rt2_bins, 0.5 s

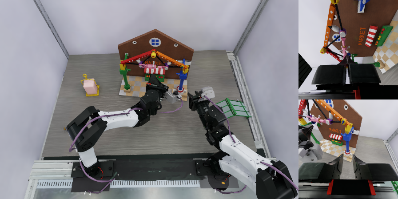R 312 -193 198, 97 25 0, 25 -97 1, 30. L 388 -3 240, 96 -27 -3, -2 3 -100, 0. Camera -162 7 966, 50 1 -87, -1 -100 -2

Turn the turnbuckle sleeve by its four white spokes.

0 128 128 128 128 128 128 166 128 128 128 129 127 129 255
